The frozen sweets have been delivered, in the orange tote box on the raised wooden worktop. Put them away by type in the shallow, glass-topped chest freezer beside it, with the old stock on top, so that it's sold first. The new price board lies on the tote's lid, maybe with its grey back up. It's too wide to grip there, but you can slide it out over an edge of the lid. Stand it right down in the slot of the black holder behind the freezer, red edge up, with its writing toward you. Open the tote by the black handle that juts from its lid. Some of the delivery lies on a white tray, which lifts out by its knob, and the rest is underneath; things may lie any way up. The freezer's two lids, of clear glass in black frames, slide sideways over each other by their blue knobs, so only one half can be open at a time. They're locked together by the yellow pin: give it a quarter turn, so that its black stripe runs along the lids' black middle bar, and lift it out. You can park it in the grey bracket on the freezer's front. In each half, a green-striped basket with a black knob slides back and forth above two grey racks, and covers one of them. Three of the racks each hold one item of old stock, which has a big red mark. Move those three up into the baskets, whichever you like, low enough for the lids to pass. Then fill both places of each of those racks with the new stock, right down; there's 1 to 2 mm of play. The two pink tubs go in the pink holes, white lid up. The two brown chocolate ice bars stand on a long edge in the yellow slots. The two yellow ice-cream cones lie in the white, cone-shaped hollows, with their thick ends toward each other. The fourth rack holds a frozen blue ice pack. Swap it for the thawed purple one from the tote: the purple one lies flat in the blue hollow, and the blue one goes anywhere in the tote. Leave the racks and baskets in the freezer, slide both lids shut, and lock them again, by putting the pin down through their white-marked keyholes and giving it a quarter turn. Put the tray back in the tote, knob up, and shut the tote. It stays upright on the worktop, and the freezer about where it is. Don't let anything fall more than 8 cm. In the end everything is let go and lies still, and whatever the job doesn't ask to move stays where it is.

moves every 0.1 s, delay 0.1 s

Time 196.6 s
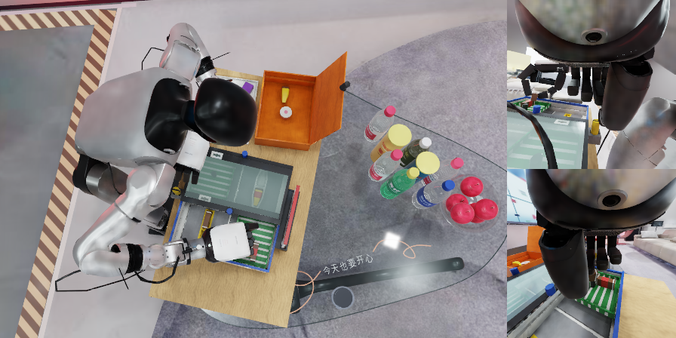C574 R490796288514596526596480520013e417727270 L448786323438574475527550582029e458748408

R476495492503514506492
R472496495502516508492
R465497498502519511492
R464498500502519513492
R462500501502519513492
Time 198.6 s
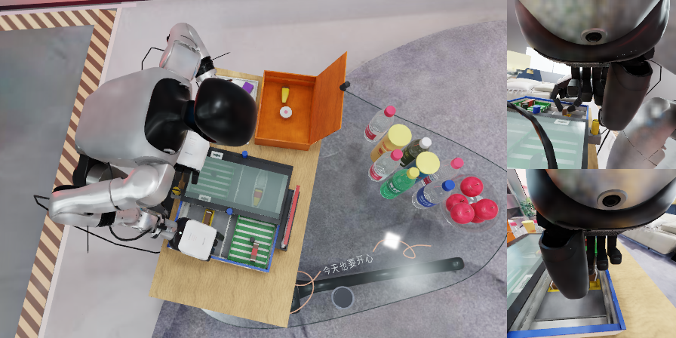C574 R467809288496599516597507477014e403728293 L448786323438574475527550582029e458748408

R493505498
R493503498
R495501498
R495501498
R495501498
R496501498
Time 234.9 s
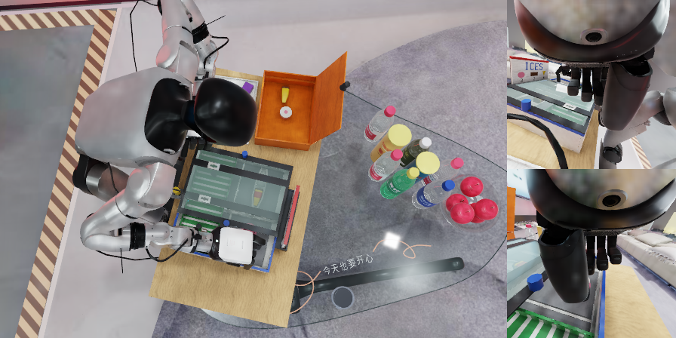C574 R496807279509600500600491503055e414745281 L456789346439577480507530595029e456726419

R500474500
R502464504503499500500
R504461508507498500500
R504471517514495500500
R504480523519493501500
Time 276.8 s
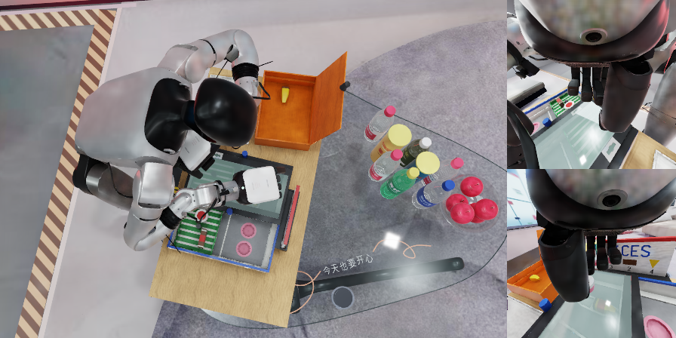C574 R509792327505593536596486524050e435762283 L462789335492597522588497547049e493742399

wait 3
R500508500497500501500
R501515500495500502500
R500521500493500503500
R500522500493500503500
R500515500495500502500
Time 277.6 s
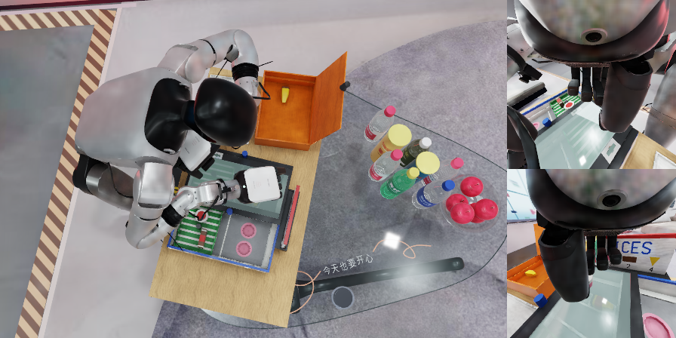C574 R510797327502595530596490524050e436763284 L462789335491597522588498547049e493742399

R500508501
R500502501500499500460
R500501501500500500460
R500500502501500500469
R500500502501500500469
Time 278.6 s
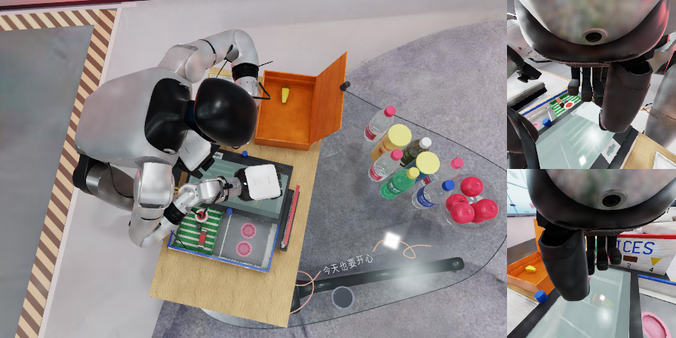C574 R509794326500596528596493526037e438763283 L462789335491597522588498547049e493742399

R493487472502504508490
R492493472504504509490e497489484
R491498467504505510490
R490500459503506512490
R496498472503504507490
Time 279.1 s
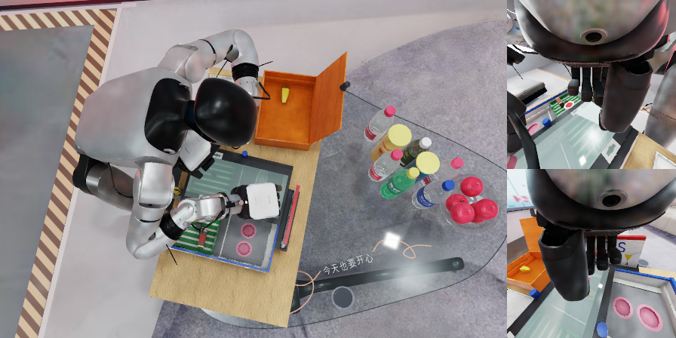C574 R504792311486594531598508519037e437758276 L462789335491597522588498547049e493742399

R495499472503506507490
R493502466503507507490
R490502458502509509490
R496499469502507505490
R497499474500511499490
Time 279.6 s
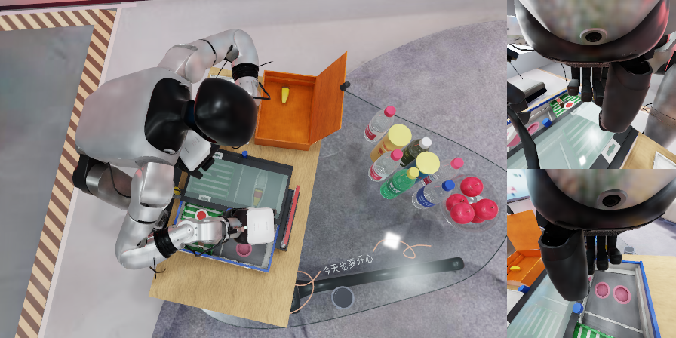C574 R500794298478591536597519511037e431752273 L462789335491597522588498547049e493742399

R492503474499516495490
R492503479498519490490e460501531
R498500485495518485490e462501539
R500501493493517483490
R498505497492516485490
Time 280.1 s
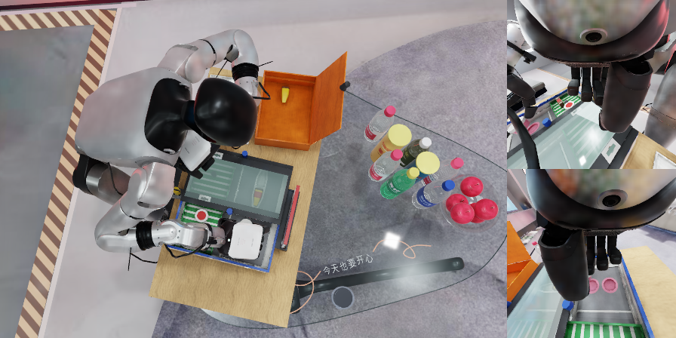C574 R496796293500592539598507484037e419752284 L462789335491597522588498547049e493742399

R501509500493510490490
R502512501494505496490
R502516501495501502490
R501517500497501504490
R500517499497500506490
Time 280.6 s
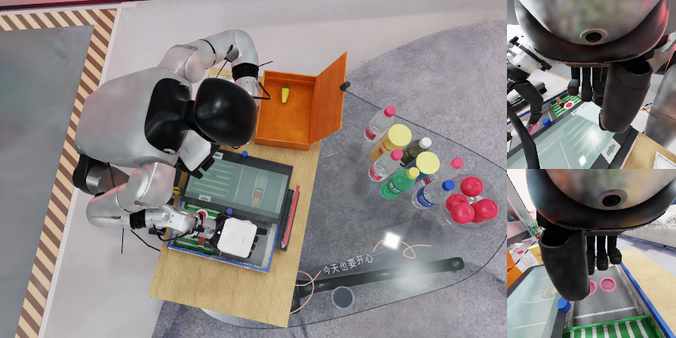C574 R498801293510594531597498474037e415753294 L462789335491597522588498547049e493742399

R498517500498500506490
R498514500498500505490
R497512500499500505490
R497511500499500504490
R498510499499500504490e505505506
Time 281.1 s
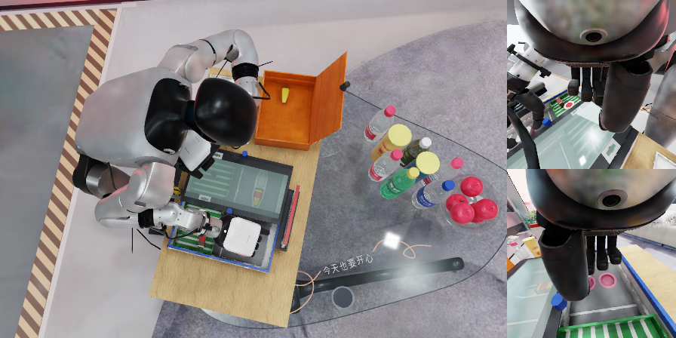C574 R498807293504596529597503474037e418757295 L462789335491597522588498547049e493742399

R499510499498500504490e505506506
R499510499498500504490
R498507499498500503490
R497505501
R498502500
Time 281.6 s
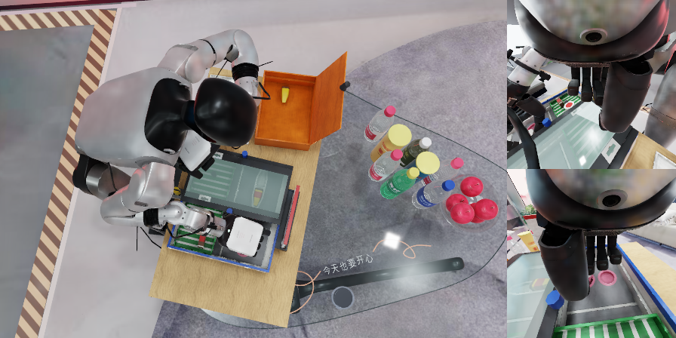C574 R499810293501596527596506474037e420759297 L462789335491597522588498547049e493742399

R498501500
R498501500
R498501500
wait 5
R500499500497500500490
R500499500494499500490
R501501500495499500490
R501503500
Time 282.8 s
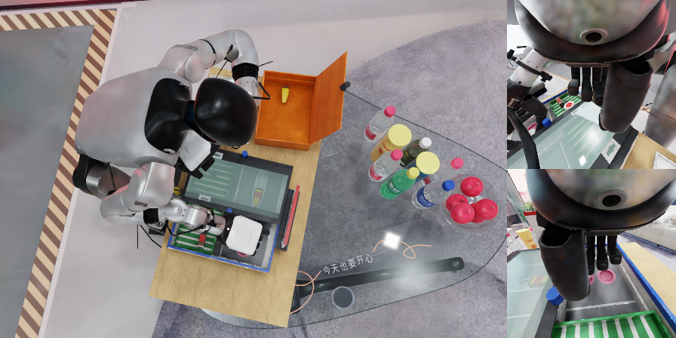C574 R498810293500597523596506474037e420759297 L462789335491597522588498547049e493742399

R501505500
R501506500
R503504501
R505502501
R506501501
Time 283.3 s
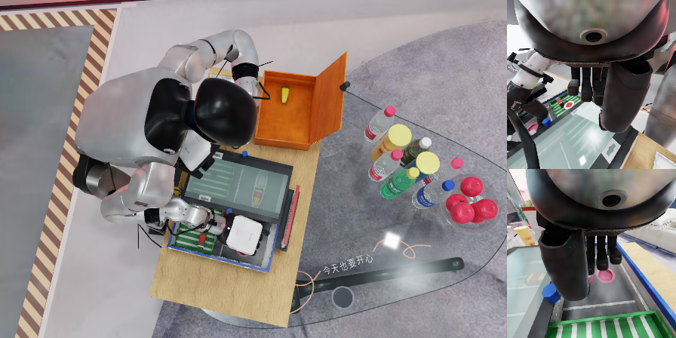C574 R498812293500598522596506474037e420759298 L462789335491597522588498547049e493742399

R505501500
R503501500500500498490
R502501500499500497490
R501501501499500495490
R501501501499500495490
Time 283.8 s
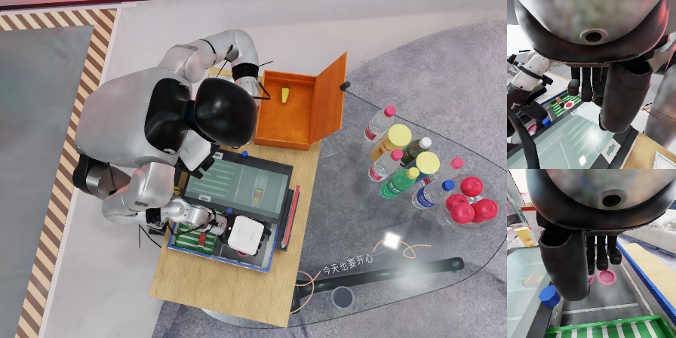C574 R499813293503598521597503474037e420759298 L462789335491597522588498547050e493742399

R501502501499500494490
R501502501499500494490
R501502501499500494490
R501501502499500495490
R500502502499500495490
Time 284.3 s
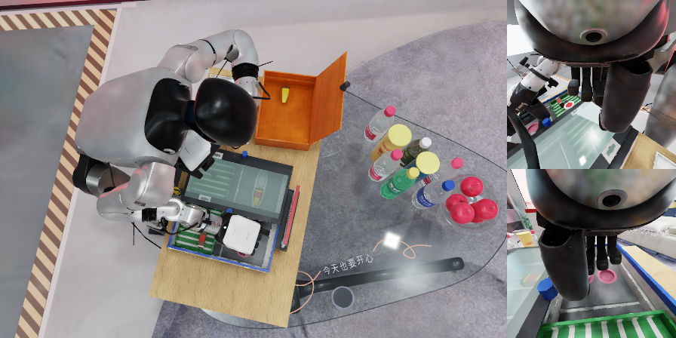C574 R499814292510598519596495474037e418757299 L462789335491597522588498547050e493742399

R501501502499500495490
R500501502500499496490
R498501502
R498502502501500500526
R499502502501500500526
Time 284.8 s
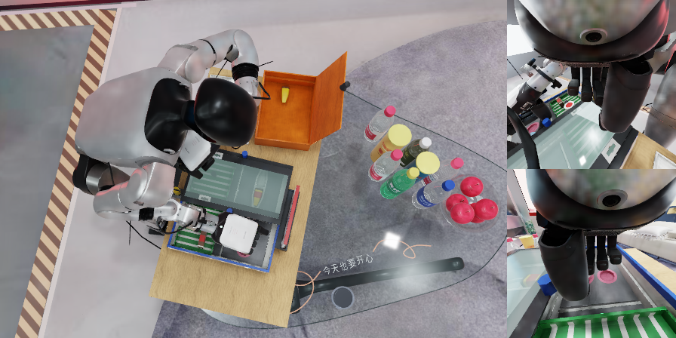C574 R499813292515597517596489474037e417756300 L462789335491597522588498547050e493742399

R499501502501500500518
R498502502501500501507
R499502502501500501506
R499502502501500501506
R498502501501500501505
R498494501501500501505
R499486501500500501505
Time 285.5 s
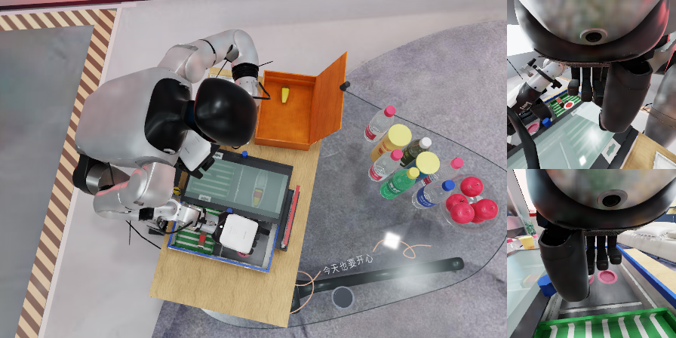C574 R499813293515597518596490474049e416756300 L462789335491597522588498547050e493742399

R500479500500500500505
R505473497498500497505
R505476498500500498505
R506478498501501499505
R506480498502502500505
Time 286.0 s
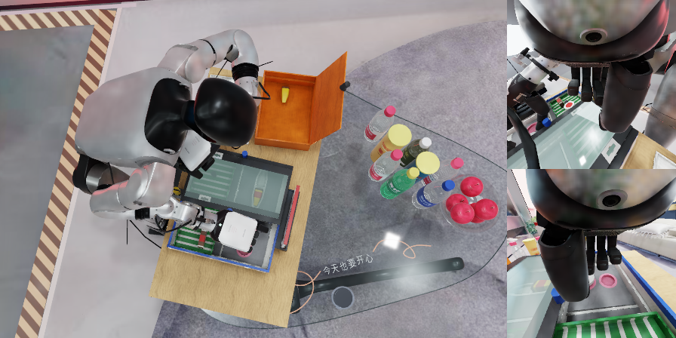C574 R498806294512597521596493474049e416755300 L462789335491597522588498547050e493742399

R506480498503503499505
R508478500508505500505
R510476501512507502505
R511475503516508503505
R510477503516508504505
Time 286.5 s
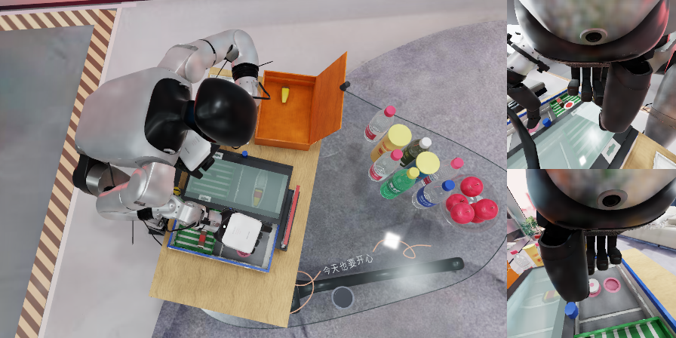C574 R501798296510593535595502467049e419758299 L462789335491597522588498547050e493742399

R506485502511505503505
R503492499504503501505
R500497497500501500505
R502496497499501498505
R503495496499501498505
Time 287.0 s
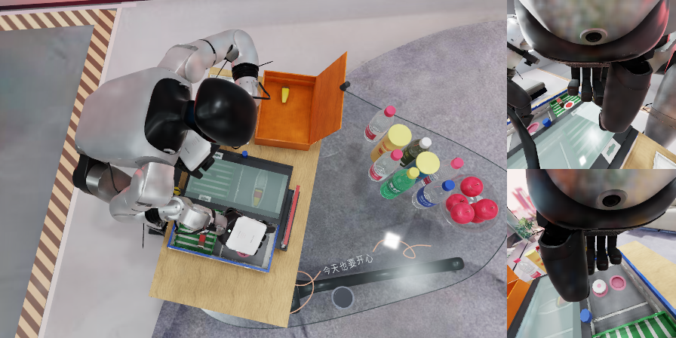C574 R502795297507590544593510465049e425762298 L462789335491597522588498547050e493742399

R504495496499501497505
R503497497499501498505
R502498499499500498505
R501499499500500499505
R500499500500500500505
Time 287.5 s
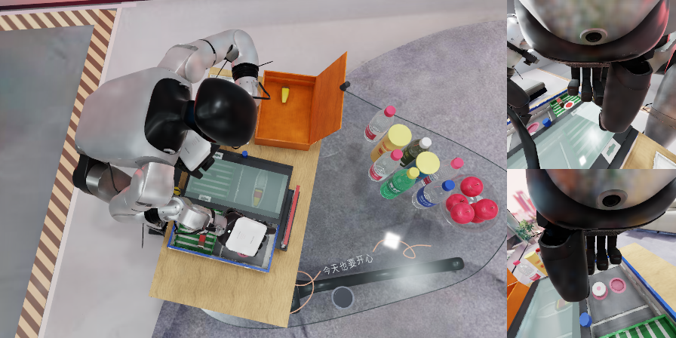C574 R502794296510590543593507463049e425762298 L462789335491597522588498547050e493742399

R500500501500500500505
R500500500500500500505
R500500499500500500505
R500500499500500500505
R500500500500500500505
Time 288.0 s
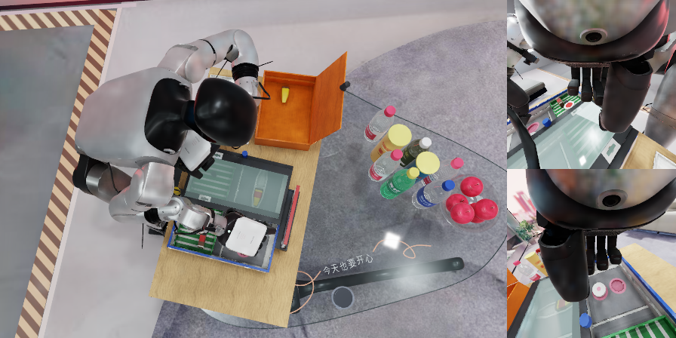C574 R502794296510590543593507464049e424762298 L462789335491597522588498547050e493741399

R500500500500500500505
R500501500500500500505
R500495498502499498505 L504504514503498503500
R499490495504497495505 L507507528505496505500
R499485494506496493505 L511510537507494507500
R501486496505497493505 L509507526505496504500
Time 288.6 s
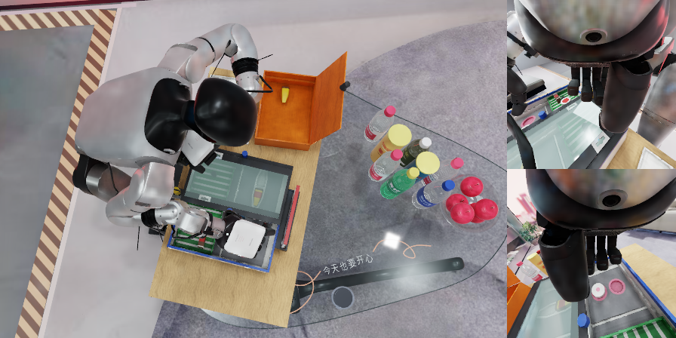C574 R501793295511588546594506466049e422760296 L463791343484595527586500551050e490739403

R506487500499495492505 L510507526506494505496
R507489503493493491505 L509508531507492507500
R507490504491492491505e494496505 L511509536508491508500
R508490505488490490505e493496506 L510508535509489509500
R509490505486488489505 L510507536510487511500
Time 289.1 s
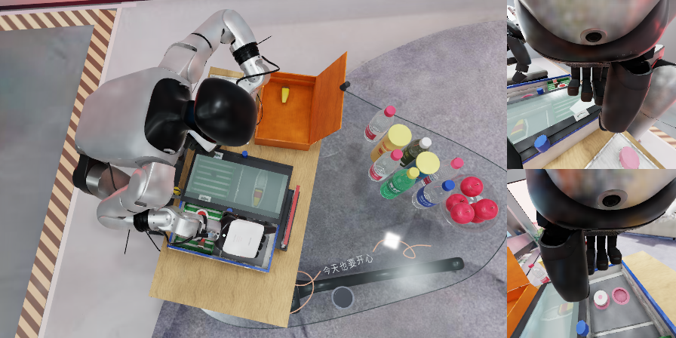C574 R504788296518589542596492475049e418756294 L467794355470590533579504561050e487734409

R509491505484487488505 L509506536511484512500
R509493507485487488505 L509505534511483512500
R509493508485487488505 L507505532511483512500
R509493508485487488505 L507505531511483513500
R509493509486486488505 L504504524508489509500e505493499
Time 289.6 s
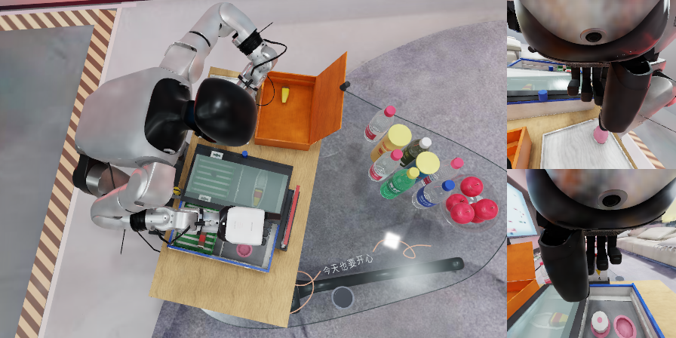C574 R508784298529592524595470498049e416754294 L471797368446577534561508579050e485731411

R509494508486486488505 L501503515505495504500e505492499
R509494508487486488505e500499496 L499502508503499501500
R508494507488487487505e501500496 L498502504
R507494506489488488505 L500500503
R507495505490489490505 L501500503
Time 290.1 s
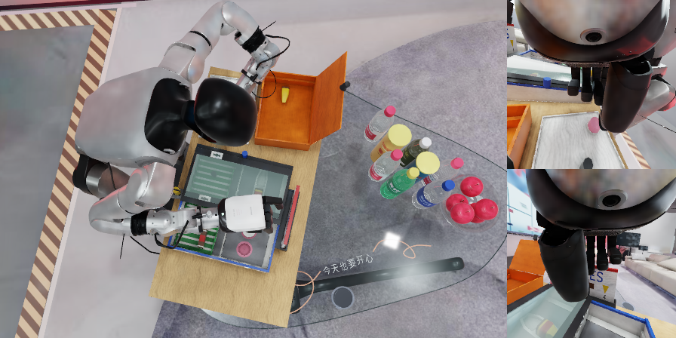C574 R512781302544589513585454525049e416753291 L471797371441573535557507582050e486729410

R506496504492491492505 L501501503
R505496503493492492505 L501501502
R505495503494493492505
R506496502493492493505 Le503494499
R505496502495494494505 Le504494499
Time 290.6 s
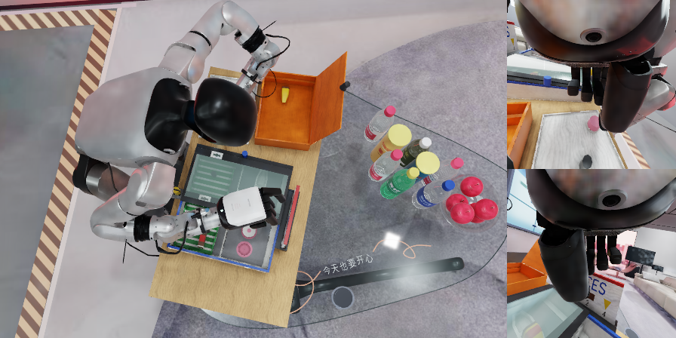C574 R515779304553584510575449542049e417753288 L472797372442573536557505582050e487729410

R503498500497497497505
R501499498 L496499498
R501499498
R501499498
R501499498
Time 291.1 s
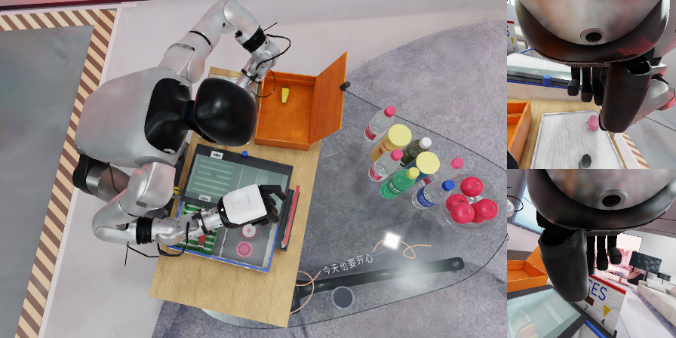C574 R515779304555583509572448546049e418753287 L471797372441573536557506582050e487728410

hold
hold
hold
hold
hold
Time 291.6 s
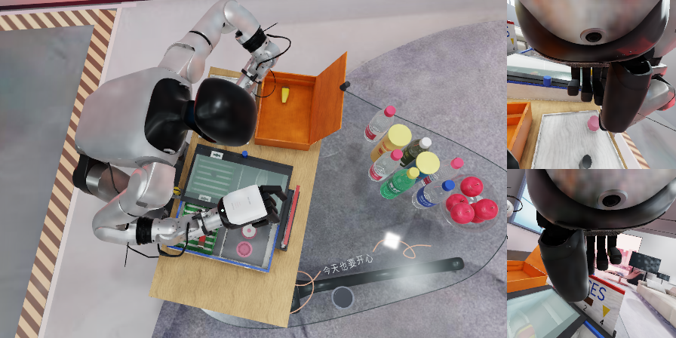C574 R515778304555583509572448545049e418753287 L471797372441573536557506582050e488729410

L500515503500499501500
L500530505501498501500
L502535509502498501500
L501523511503499500500
L500510509
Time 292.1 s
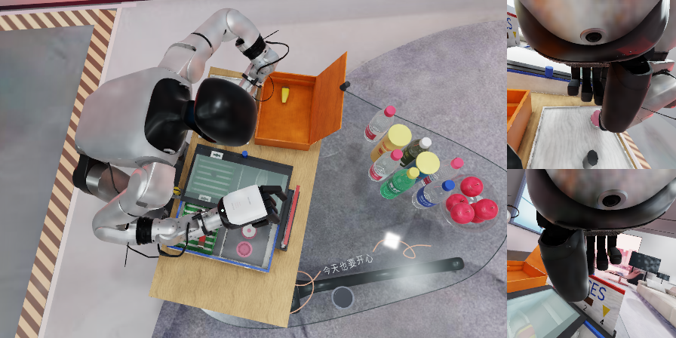C574 R515778304555583509572448545050e418753287 L471806372439572534555507583050e488734408

L500510505
L498516503
L499522505502502500500
L499522504
L500515505
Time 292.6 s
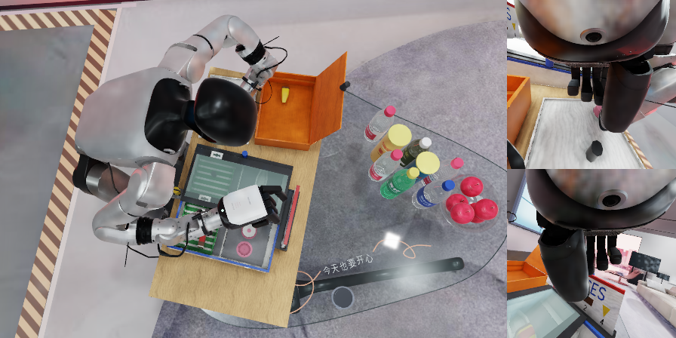C574 R515778304555583509572448545050e418753287 L471812372440572534556508583050e488738406

L499508506e504501496
L499503504501501500460
L498502502501501500460
L497502503501501501474
L499502503501500500474
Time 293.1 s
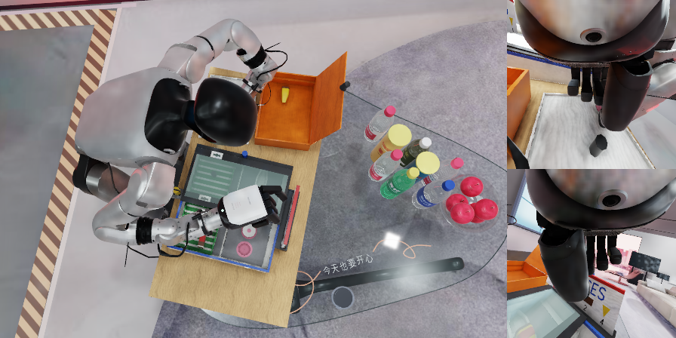C574 R515778304555583509572448545050e418753287 L471813372440572535556507582031e490738404

L499502504501501500474
L499489502
L499477502
L506467484494499496490
L513466469488498492490
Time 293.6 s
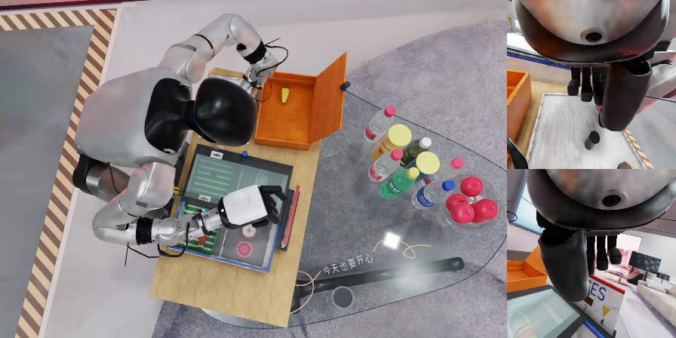C574 R515778304555583509572448545050e418753287 L472808374442573536557505582031e489734407

L517470459484499489490
L520475457483499488490
L516481465486499490490
L517481466486498490490
L519479464485498489490
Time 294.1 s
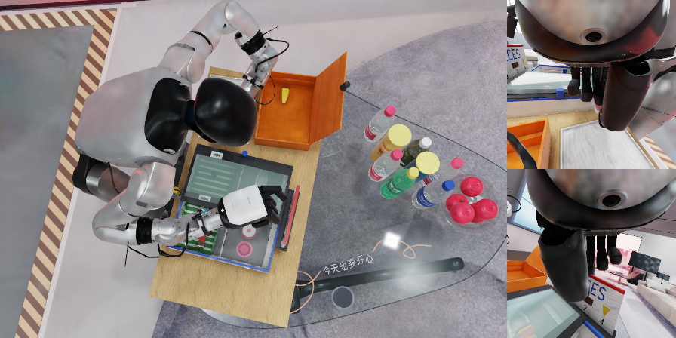C574 R515778304555583509572448545050e418753287 L478798361454586521557512581031e488728410

L518481467486498490490
L518481467486499490490
L520480465485499489490
L517482470487499490490
L517482470487499488490
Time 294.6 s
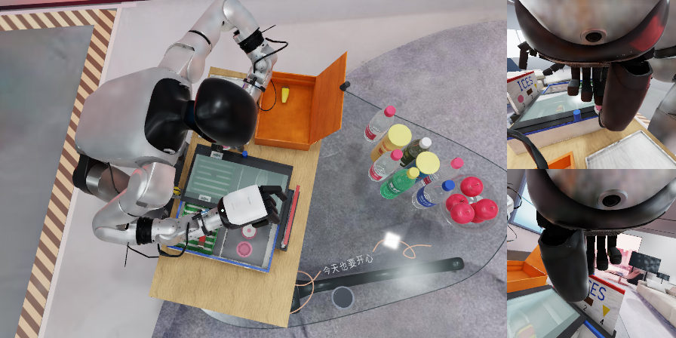C574 R515778304555583509572448545050e418753287 L484792349467594504559517579031e487726411

L518483469485499486490
L520484468483500483490
L521486469483500480490
L518488471484501480490
L517489472484501480490
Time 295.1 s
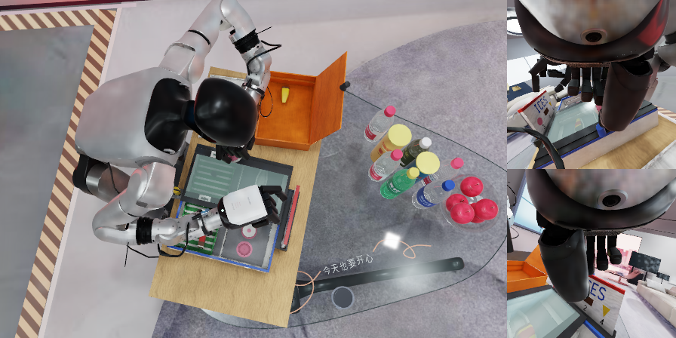C574 R515778304555583509572448545050e418753287 L490789340488598486562518576031e485727412

L517491474484502479490
L516492476484502478490
L515493478485502478490
L515494479485502478490
L515495481486502478490
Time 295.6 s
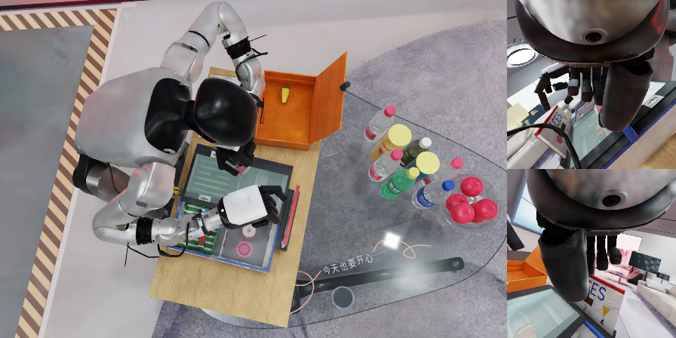C574 R515778304555583509572448545050e418753287 L495789332515593467568514572031e483733411

L514496482486502478490
L512498483487502479490
L510500483487502480490
L503503489491502487490
L499505495494501494490
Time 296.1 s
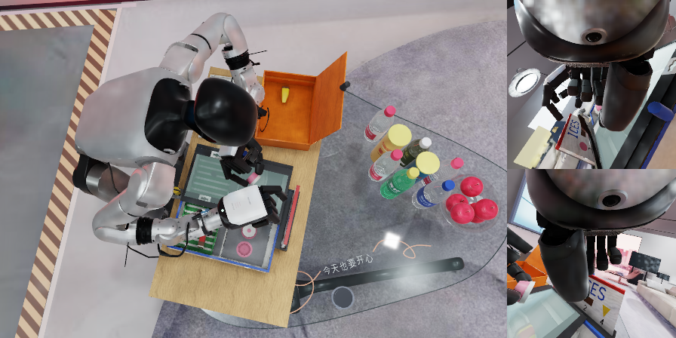C574 R515778304555583509572448545050e418753287 L500790325540578452573505568031e484739408

L497507498497501498490
L499505496497501498490
L499502496
L499501496e508501493
L500501495e510501492
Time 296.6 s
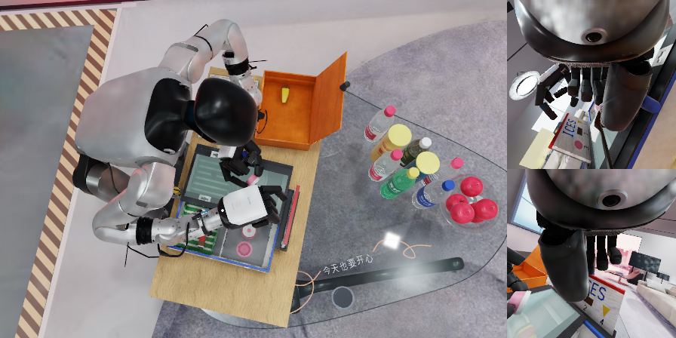C574 R515778304555583509572448545050e418753287 L499794326541577451573504568031e486742405

L499503496
L498505497
L499506498
L499506499
L498505500e506500496
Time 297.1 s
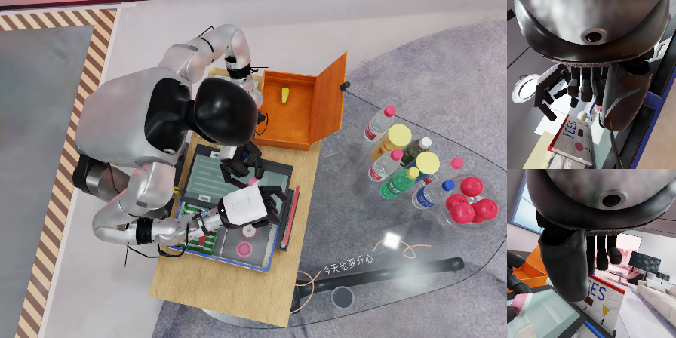C574 R515778304555583509572448545050e418753287 L499795324542574448574506567031e488743402

L498505501e506498497
L498505501
L498505502
L498505502
L498505501
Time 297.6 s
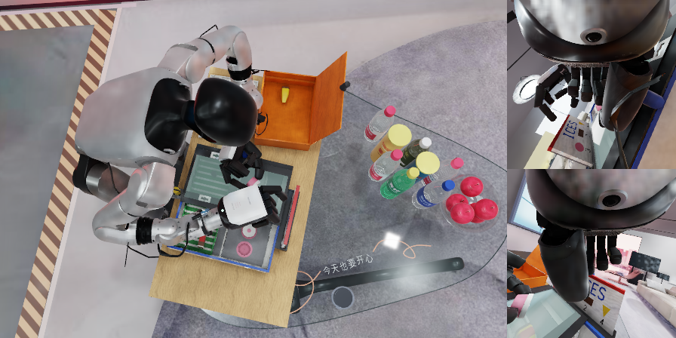C574 R515778304555583509572448545050e418753287 L499795324542574448574506567031e489743401

L498505501
L499504501
L499503501
L499503501
L499503501
L499503501
L499503501
L499503501
L499503501
L499503501
L499503501
L499503501
L499503501501500501535
L499502501501500501535
L500502501501500501525
L501494497498500499507
L502495498498500499505
L502495498498500499505
